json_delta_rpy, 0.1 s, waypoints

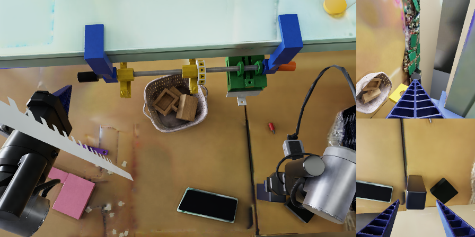R 249 -287 167, 4 -4 -100, 0 -100 4, 71. L 465 254 353, 87 -3 -49, 49 3 87, 0. Camera 253 2 924, 24 0 -97, 0 -100 0

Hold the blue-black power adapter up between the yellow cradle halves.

{"right": {"position": {"x": -9.1, "y": -0.9, "z": -7.4}, "rotation": {"roll": 1.5, "pitch": 1.9, "yaw": -3.0}, "grip": 0.70}, "left": {"rotation": {"roll": 0.1, "pitch": -0.1, "yaw": 0.0}}}
